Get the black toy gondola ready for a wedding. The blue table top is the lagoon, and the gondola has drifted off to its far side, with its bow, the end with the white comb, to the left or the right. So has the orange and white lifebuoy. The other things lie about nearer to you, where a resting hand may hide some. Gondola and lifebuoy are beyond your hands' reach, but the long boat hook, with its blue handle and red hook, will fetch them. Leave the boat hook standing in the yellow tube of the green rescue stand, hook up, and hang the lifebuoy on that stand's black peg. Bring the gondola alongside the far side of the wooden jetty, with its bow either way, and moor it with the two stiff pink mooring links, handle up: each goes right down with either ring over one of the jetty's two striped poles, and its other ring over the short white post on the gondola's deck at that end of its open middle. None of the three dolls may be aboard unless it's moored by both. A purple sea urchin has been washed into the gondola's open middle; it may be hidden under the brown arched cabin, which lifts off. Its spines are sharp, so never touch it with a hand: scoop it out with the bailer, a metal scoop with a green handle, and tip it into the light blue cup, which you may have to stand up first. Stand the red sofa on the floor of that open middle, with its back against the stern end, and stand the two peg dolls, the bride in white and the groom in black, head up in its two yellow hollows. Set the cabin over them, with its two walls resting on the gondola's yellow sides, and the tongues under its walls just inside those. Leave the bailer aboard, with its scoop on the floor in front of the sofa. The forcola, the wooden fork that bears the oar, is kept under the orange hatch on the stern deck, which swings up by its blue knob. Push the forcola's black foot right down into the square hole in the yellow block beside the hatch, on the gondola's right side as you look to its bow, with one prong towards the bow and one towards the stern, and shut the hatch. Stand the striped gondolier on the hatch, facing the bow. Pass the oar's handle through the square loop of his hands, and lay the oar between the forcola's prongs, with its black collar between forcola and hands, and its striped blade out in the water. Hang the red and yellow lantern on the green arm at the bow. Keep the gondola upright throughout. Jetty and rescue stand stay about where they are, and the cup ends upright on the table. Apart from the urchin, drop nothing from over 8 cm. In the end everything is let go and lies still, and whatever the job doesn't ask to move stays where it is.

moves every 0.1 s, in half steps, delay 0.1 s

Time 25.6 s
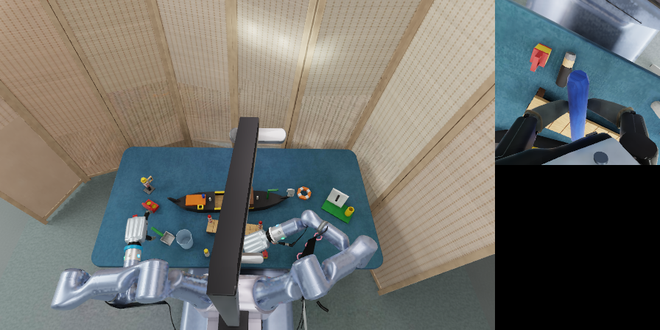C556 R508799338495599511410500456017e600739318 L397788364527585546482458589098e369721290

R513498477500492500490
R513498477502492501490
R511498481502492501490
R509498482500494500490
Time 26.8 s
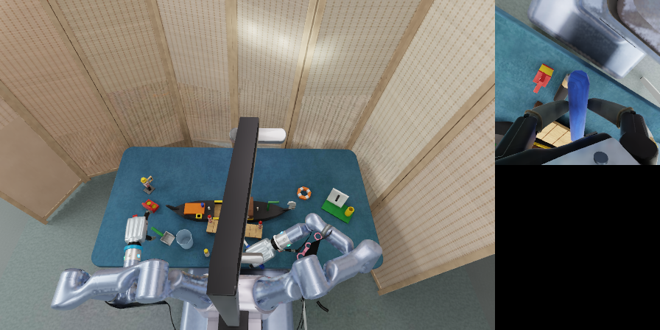C556 R514799328493599510416500446017e602738314 L397788364527585546482458589098e369721290

R503498492
R501498496
hold
hold
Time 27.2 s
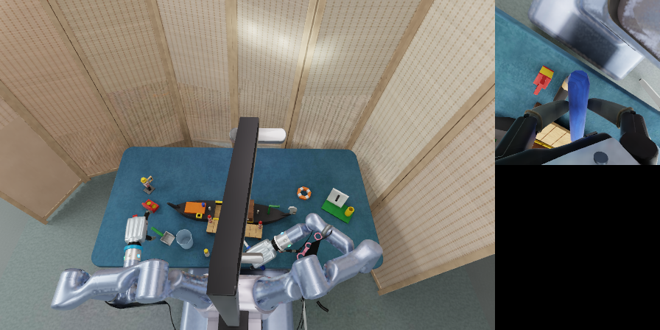C556 R514799327493599510417500444017e602737314 L397788364527585546482458589098e369721290

hold
R498500496
R496500492
R496500492
R498498496
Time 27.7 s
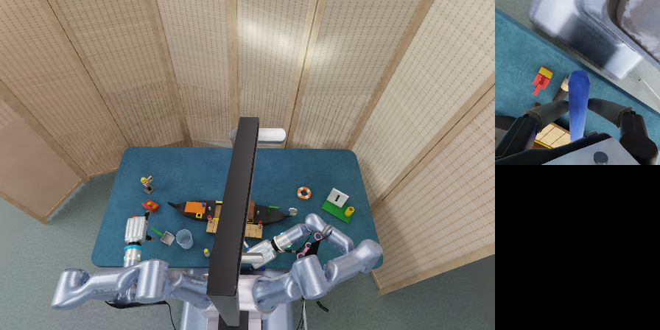C556 R514799327493599510417500444017e602737314 L397788364527585546482458589098e369721290

hold
hold
hold
R501496510
R502494523
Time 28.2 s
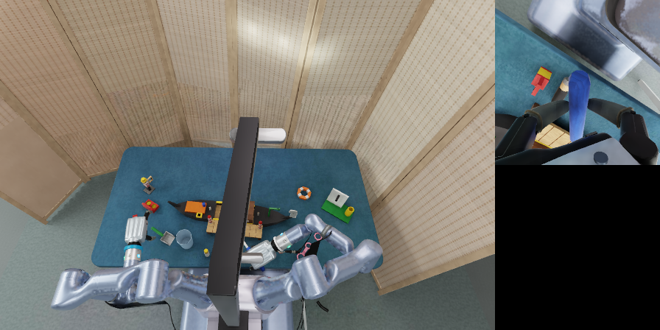C556 R514799326493599510417500444017e602737314 L397788364527585546482458589098e369721290

R502482526
R501470527
R504450529504506501490
R506436531506508499490
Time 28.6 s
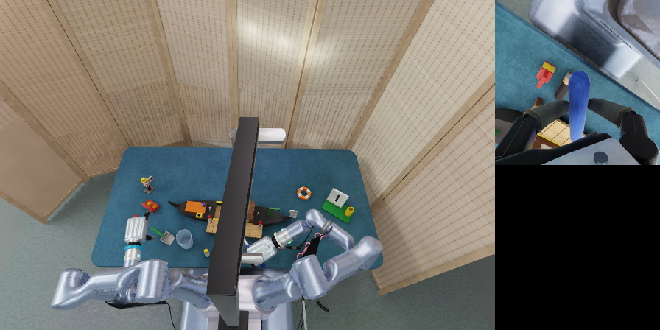C556 R514794329493599508418499443017e603734316 L397788364527585546482458589098e369721290

R513426542508514498490
R516420552510518499490
R518422553510520499490
R517428550510520499490
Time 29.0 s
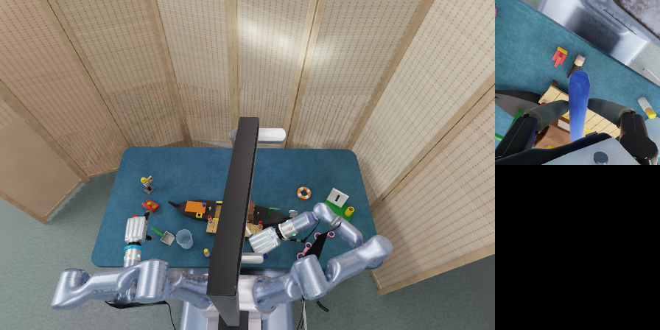C556 R517779335494599512413501450017e606725315 L397788364527585546482458589098e369721290

R520440545510520499490
R524450543510520499490
R529460539510524499490
R533464541510528499490
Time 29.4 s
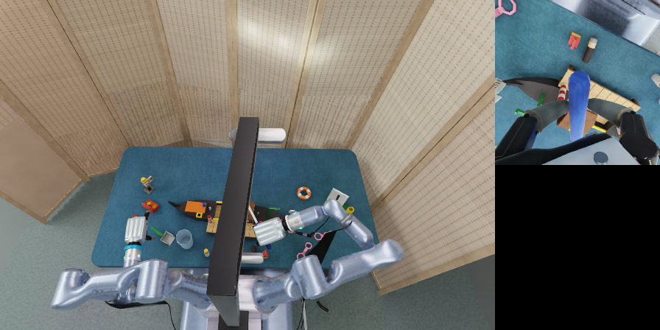C556 R521767342496598518408503461017e609717310 L397788364527585546482458589098e369721290

R539472538512530501490
R545478537512534501490
R553486536514538500490
R558490536516540498490
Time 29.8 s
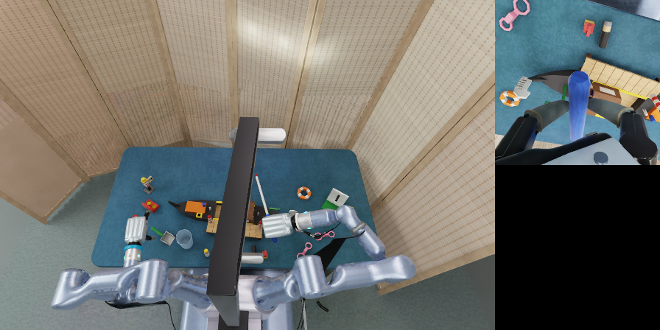C556 R528762347500597524402505481017e612713297 L397788364527585546482458589098e369721290

R559498535516540498490
R560504533516540498490
R556512528514538500490
R553516526514534500490
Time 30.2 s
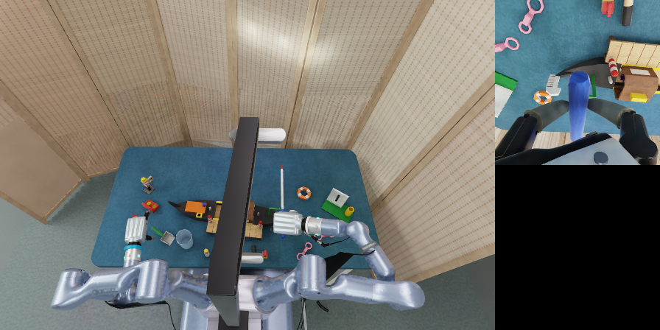C556 R539763351508594532400506507017e611713280 L397788364527585546482458589098e369721290

R544524520512530501490
R539532517510528499490e479520445
R531542511507522500490e480524455
R526548508507520500490
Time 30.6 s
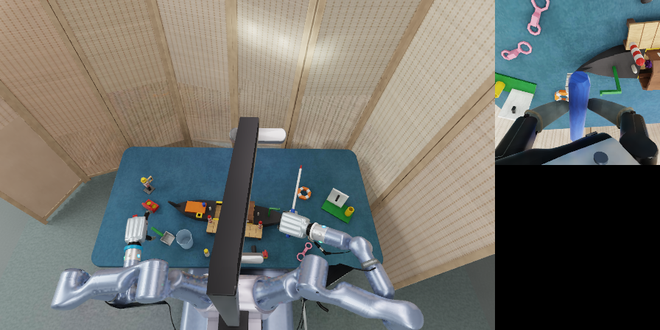C556 R546768353514592536403505524017e607718267 L397788364527585546482458589098e369721290

R521558502507516500490
R518566498504512501490
R514548500502510501490
R513550499503510499490
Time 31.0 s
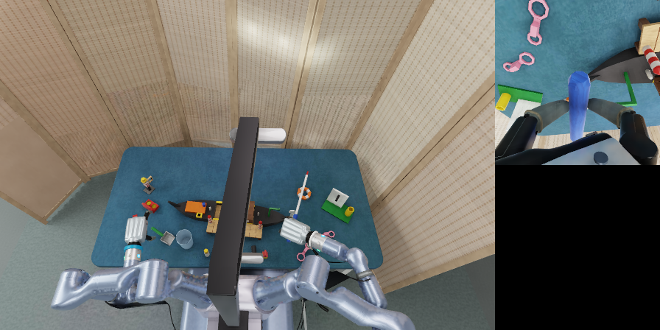C556 R548780352516591538405503532017e602726260 L397788364527585546482458589098e369721290

R514562497504510498490
R514562497503510499490
R516562498502510501490
R515570496502512501490
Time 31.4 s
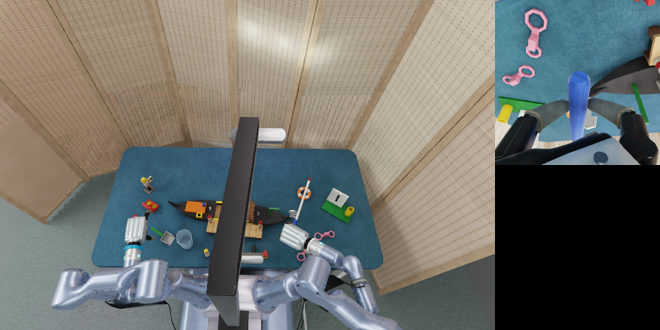C556 R550791351518590539407503536017e596733256 L397788364527585546482458589098e369721290

R513566494503510499490
R512564493503510499490
R514570493503510499490
R514566493500510500490
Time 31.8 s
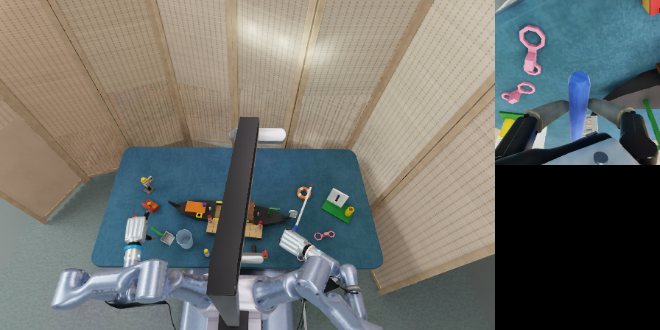C556 R551804349520589540408502540017e589741253 L397788364527585546482458589098e369721290

R512566493500510500490
R512566493501510498490
R511564491500510500490
R509544494500506500490
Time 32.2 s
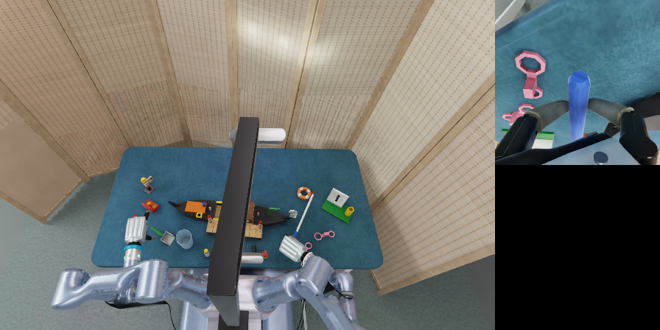C556 R552816347522589540410502544017e582748251 L397788364527585546482458589098e369721290

R509536497
R507534500500504500490
R507532500
R504526501
